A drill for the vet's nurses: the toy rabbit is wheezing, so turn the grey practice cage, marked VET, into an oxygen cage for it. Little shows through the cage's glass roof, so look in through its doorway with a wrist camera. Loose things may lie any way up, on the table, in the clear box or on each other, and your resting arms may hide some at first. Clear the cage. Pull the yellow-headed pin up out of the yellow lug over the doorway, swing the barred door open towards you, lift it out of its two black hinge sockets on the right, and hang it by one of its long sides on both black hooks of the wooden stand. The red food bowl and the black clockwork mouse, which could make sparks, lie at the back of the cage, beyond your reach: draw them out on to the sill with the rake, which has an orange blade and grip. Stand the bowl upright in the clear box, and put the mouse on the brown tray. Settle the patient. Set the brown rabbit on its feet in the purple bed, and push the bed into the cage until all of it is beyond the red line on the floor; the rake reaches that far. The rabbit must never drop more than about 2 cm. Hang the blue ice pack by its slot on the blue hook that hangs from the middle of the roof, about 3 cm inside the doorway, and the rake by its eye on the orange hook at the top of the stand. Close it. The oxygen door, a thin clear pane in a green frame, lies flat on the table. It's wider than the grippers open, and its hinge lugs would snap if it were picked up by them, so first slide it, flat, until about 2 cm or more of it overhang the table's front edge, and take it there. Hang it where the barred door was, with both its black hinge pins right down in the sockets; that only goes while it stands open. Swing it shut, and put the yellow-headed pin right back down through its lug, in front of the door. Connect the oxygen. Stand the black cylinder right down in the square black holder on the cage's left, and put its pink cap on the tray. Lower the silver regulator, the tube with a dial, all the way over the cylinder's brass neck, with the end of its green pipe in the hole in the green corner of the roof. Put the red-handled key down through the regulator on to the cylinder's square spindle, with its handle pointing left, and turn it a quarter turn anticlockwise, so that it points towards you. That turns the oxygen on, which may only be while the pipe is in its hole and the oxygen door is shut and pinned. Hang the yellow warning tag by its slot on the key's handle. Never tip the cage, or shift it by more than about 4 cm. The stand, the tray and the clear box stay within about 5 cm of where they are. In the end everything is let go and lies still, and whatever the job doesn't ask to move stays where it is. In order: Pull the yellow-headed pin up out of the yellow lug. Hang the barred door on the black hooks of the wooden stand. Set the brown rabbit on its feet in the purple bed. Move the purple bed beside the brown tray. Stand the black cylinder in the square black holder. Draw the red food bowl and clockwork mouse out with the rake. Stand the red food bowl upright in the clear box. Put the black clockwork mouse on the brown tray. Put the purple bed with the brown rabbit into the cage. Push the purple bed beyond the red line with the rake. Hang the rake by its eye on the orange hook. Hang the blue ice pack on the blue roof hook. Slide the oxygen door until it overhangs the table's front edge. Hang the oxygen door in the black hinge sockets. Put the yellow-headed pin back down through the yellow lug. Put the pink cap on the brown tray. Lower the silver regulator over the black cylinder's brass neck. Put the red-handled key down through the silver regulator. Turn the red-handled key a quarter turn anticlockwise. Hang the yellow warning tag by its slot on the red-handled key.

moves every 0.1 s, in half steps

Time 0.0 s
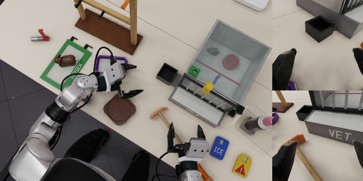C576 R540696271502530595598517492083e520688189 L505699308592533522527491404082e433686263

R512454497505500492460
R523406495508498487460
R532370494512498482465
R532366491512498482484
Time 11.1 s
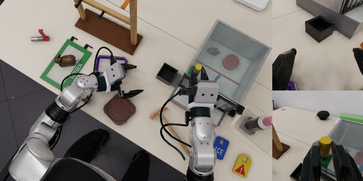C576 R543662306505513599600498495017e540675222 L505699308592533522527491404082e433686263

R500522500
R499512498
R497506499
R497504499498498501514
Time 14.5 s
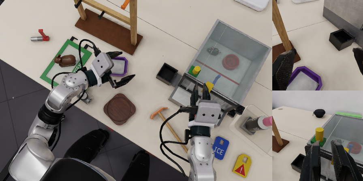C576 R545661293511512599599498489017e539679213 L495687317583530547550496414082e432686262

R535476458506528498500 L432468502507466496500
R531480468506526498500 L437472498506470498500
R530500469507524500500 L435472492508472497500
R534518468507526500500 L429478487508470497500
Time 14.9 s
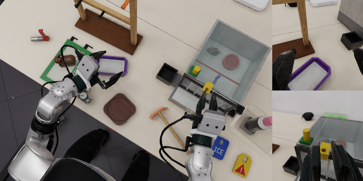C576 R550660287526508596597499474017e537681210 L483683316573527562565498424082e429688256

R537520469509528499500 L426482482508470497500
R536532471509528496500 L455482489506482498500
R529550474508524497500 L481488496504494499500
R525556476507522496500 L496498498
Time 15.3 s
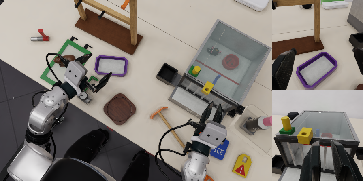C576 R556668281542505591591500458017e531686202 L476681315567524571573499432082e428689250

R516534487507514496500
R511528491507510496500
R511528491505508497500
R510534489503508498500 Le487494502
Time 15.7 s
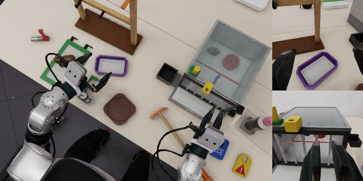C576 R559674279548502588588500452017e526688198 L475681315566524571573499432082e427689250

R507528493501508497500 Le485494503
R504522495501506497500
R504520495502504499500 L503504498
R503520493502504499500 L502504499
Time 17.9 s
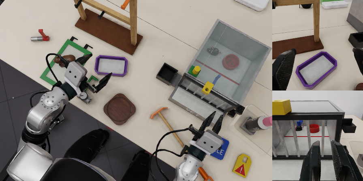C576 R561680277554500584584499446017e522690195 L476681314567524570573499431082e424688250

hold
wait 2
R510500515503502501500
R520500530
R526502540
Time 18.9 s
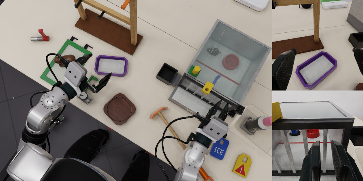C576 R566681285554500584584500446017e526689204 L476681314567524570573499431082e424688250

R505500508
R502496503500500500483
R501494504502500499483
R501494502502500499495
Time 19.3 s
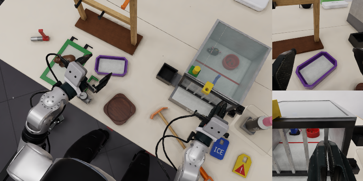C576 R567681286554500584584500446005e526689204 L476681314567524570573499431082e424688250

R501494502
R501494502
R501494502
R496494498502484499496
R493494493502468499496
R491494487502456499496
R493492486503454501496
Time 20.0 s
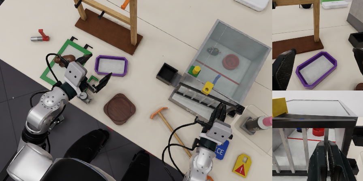C576 R565681284538500592592499462005e529687200 L476681314567524570573499431082e424688250

R494476487503462501496
R495460489502470503496
R494458487504484502496
R492456484507492500496
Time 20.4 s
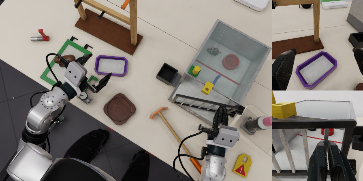C576 R564678282523502597597500477005e533684196 L476681314567524570573499431082e424688250

R490468485507498500496
R492480484
R496484486
R497482485
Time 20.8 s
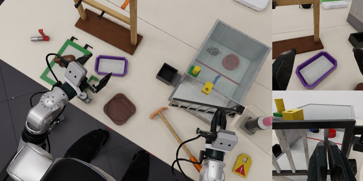C576 R561676280522501598598500478005e533684194 L476681314567524570573499431082e424688250

R497482485
R500484488
R505486492
R507490496
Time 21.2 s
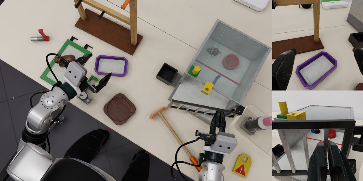C576 R561675279522500598598500478005e532683192 L476681314567524570573499431082e424688250

R507492496
R505492497
R505492497
R505492497
R506492498
R505492497
R505494497
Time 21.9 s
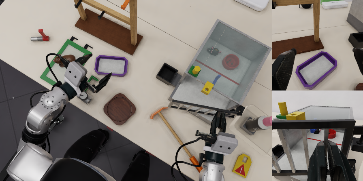C576 R561674278522500598598500478005e533683192 L476681314567524570573499431082e424688250

R503494498
R504496499
R504496499
R503496498
R504496499
R504496499
R504496499
R504496499
R504496499
R503496498
R502496499
R502496499
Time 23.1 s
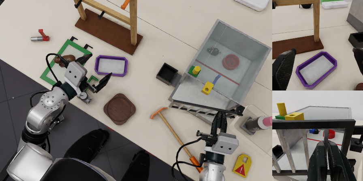C576 R561674278523500597597500477005e532684192 L476681314567524570573499431082e425688250

hold
hold
R483484506507510496496 L506472494506494494460
R465470513512520492496 L511442488512488485460
R457468514512520490496 L513432484515488483460
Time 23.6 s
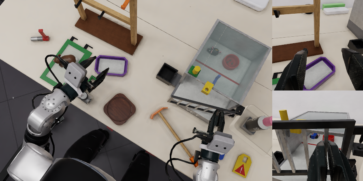C576 R559671279530495595596500470005e530685194 L477675313565518574576498435043e426688250

R448466515511524488496 L514434481518484481467
R441458519515528486496 L518434476523482480479
R429450523519532485496 L532436465527486473492
R429450523518532484496 L534446464525488465500
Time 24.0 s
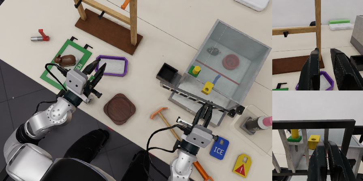C576 R550663283546483587588498453005e525689200 L479666310557502582582500443017e418683253

R448470515511522488496 L520466475516490473500
R446474516511516488496 L514468481520488482500
R439472521516514487496 L512470482521488484500
R434466527518512488496 L512470482522488486500e520512501
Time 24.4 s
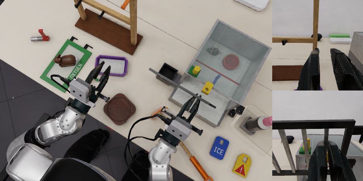C576 R541658286554472580582497443005e520691209 L482661307550487585586495449017e420685251

R430470532519504485496 L512482482523486487500e515510497
R426474536521496484496 L514494481523486487500
R426478536521492484496 L514498481522486486500
R427482538521486484496 L515508479525486486500
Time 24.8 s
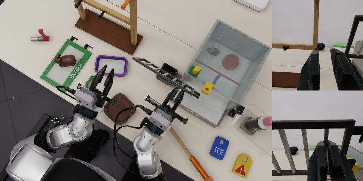C576 R531653293551459576582497443005e518690216 L484661304542473587589494455017e423687250

R430484536521482484496 L515516479526486488500
R437486532519480485496 L515518479524488489500
R454490521513486491496 L511512483517494494500
R460490516510488493496 L506502491509498496500
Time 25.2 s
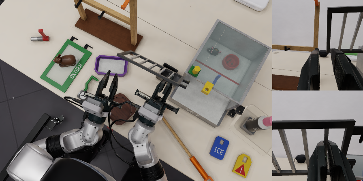C576 R524652298541450576586496450005e518689220 L486664302534462586592494461017e427689247

R462490515510488493496 L504496495
R461488514510488493496 L502494496
R463490512510488493496 L502494496
R466490510508490495496 L502494496
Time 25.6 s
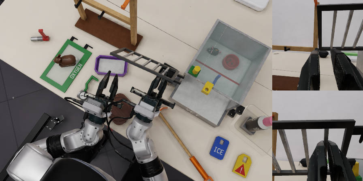C576 R520651300536445576589495454005e518688222 L486664302534462586592495461017e427689247

R469490511507492493496 L502494496
R469490508507492493496 L502494496
R469490508508492495496 L501494497
R473492506507492496496 L500496500
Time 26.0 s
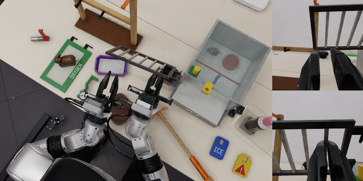C576 R518651302533443575590495457005e518688224 L486664302534461585592495461017e427689247

R476492504505494497496
R481492500503496498496
R483492499
R483490499
R483492499
R483492499
R483492499
R483490499
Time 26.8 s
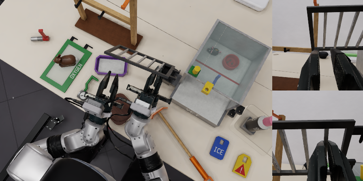C576 R517651302532442575590495457005e518687224 L486664302534461585592494461017e427689247

R483492499
R487494499
R490494499
R490494499
R490494499
R490494499
R490494499
R490494499
R492496498
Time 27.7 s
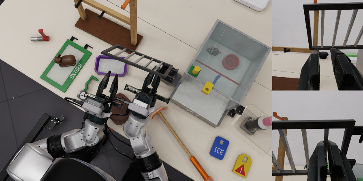C576 R515650302531441575591494458005e517687225 L486664302534461585592494461017e427689247

R494498499
hold
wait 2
L508490519
L515482538
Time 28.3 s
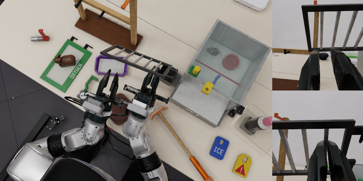C576 R515650302530441575591494458005e517687225 L487662303534459585592494461017e428689249

L519478552
L517486551496502505500
L511496538496500505500
L507498533
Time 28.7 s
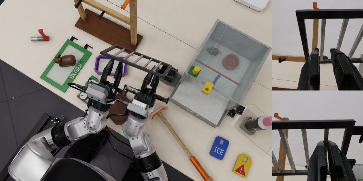C576 R515650302530441575591494458005e517687225 L490658310534459585591494460017e432689255

L508498531
L510496529
L506498524498500504500
L505500518
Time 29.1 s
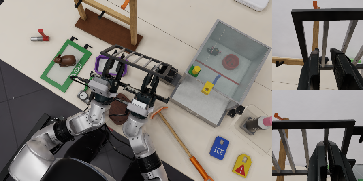C576 R515650302530441575591494458005e517687225 L491657314535460585591494460017e434689258

L504500517
L505498518
L506496520
L506496520
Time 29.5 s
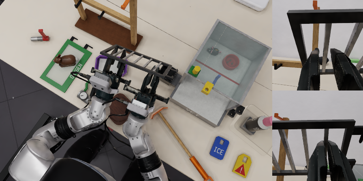C576 R515650302530441575591494458005e517687225 L492655317535460585591494460017e435688259

L504500514
L501504509
L501504504498500501483
L501502504498500501483
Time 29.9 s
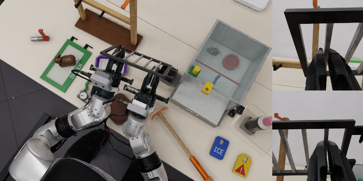C576 R515650302531441575591494458005e517687225 L492655318535461585591494460005e436688260

L499502503498500501494
hold
hold
hold
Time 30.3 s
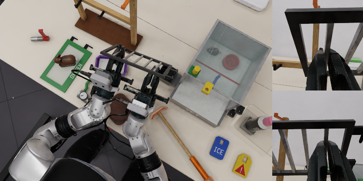C576 R515650302531441575591494458005e517687225 L492656318535461585591494460005e436688260

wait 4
R500500500500500500514
R500500500500500500511
R497510488500500500508
R492522477
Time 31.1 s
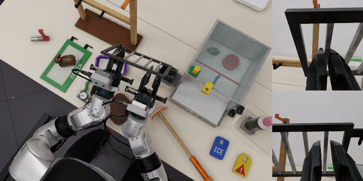C576 R514650301530440574591495459015e517688224 L493656318536462586591495460005e436688260

R488532463
R485532462
R487528465
R487524473
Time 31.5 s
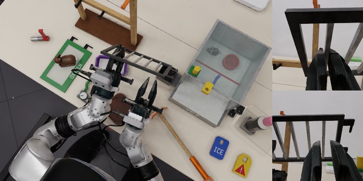C576 R512655295530440574591495459015e516690218 L493656318535462585591494460005e436688260

R490522478
R492518481
R495516484
R496516486
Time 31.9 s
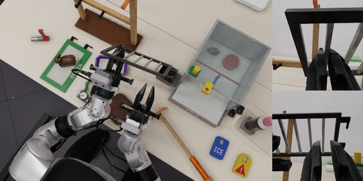C576 R511657292530440574591495459015e516691215 L493656318535462585591494460005e436688260

R496516486
R496518486
R497516488
R498512494
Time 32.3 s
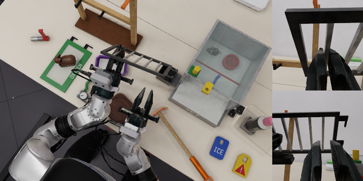C576 R510659290530440574591495459015e516691213 L493656318535462585591494460005e436688260

R501510497
R502508499
R502508499
R502508499
R500510500
R500510500
R500510500
R503510501
R503510501
R503510501
R503510501
R503510501
R503510501
R503510501
R501508502
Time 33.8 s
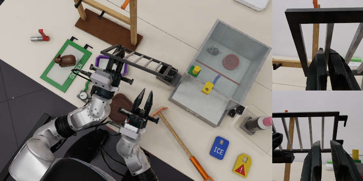C576 R510659289530440574591495459015e516691213 L493656318535462585591494460005e436688260

R501506502
R500504500
R500504500
R500504500
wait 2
L483512521492502505496
L464526540483502511496
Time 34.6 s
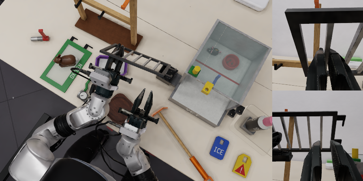C576 R510660289530440574591494459015e516691213 L491657320536464586591495459005e434688261

L448536553477502515496
L447536554475504514496
L445536555474504512496
L443536556474504512496
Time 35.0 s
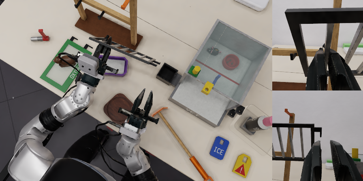C576 R510660289530440574591494459015e516691213 L482663329541480589591498458005e426684262

L443540559473502513496
L441540560473502513496
L441542560473502513496
L438542559474502515496
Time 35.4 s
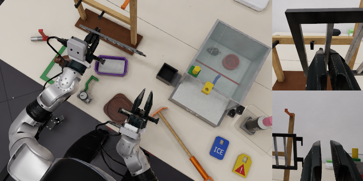C576 R510660289530440574591494459015e516691213 L474669338544495590590499456005e421680264

L437542558474500515496
L441534555477500513496
L457522540484500508496
L463518534486500507496
